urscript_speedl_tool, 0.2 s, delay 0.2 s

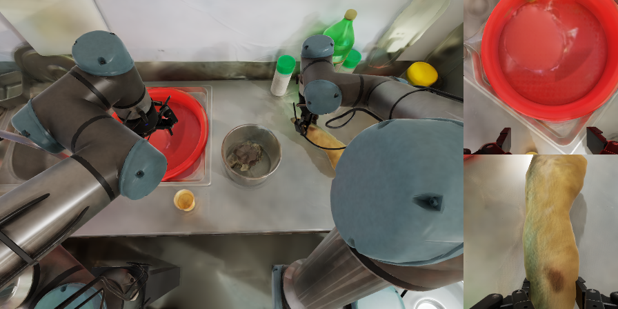R 283 702 400, 21 96 -19, -68 0 -73, 51. L -195 572 280, -1 100 0, 78 0 63, 88. Camera 938, 2 92 39, 100 -2 0

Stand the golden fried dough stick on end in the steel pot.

speedl(in_tool([0.006, 0.053, -0.274, 0.08, -0.75, -0.01]), a=5) # right
rq_move(224) # right
speedl(in_tool([0.000, 0.000, 0.000, 0.00, 0.00, 0.00]), a=5) # left
rq_move(0) # left
